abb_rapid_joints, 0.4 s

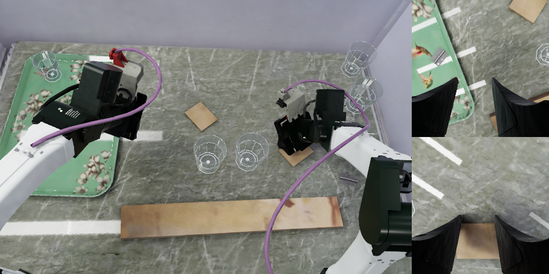R joints -3 108 62 -13 -22 -32, 415 -273 18, 49 36 -80, 59 -81 0, 49. L joints -24 92 74 -31 -1 -2, 381 146 160, 61 -23 -75, -35 -94 0, 50. Camera -5 3 856, 45 -5 -89, -1 -100 6
T_ROB_R: MoveAbsJ [-2.6,107.7,62.3,-13.2,-21.9,-31.6], vmax, fine, tool0;
T_ROB_R: g_MoveTo 48.8;
T_ROB_L: MoveAbsJ [-23.9,91.7,74.3,-31.4,-1.3,-2.5], vmax, fine, tool0;
T_ROB_L: g_MoveTo 50.4;

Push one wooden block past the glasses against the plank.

T_ROB_R: MoveAbsJ [-4.1,101.6,55.3,-12.1,-14.8,-22.0], vmax, fine, tool0;
